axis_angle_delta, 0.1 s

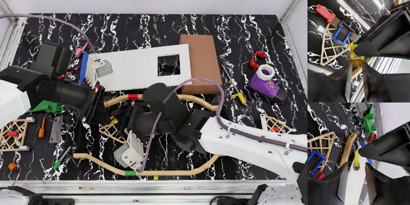R 233 78 136, 6 87 -49, 30 46 84, 29. L 235 112 142, 5 -75 -66, -71 -49 51, 15. Camera -10 -11 724, 45 -1 -89, 0 -100 1

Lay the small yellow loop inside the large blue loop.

right position: 0.1 -0.9 0.5; rotation: -0.19 0.11 -0.98 0.6; gripper: 2.9
left position: -0.1 -0.2 0.2; rotation: -0.83 -0.19 -0.52 0.9; gripper: 0.3
